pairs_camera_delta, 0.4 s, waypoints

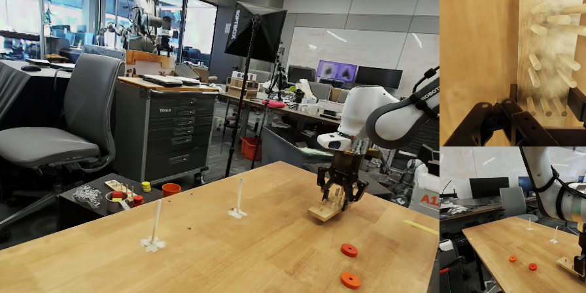R 341 169 843, -13 95 30, 68 30 -67, 54. Camera 385, 14 -95 -29

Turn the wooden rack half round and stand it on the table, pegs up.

position x=-1 y=-4 z=+0 rotation rx=-0.3 ry=-2.0 rz=-0.2 grip=-40
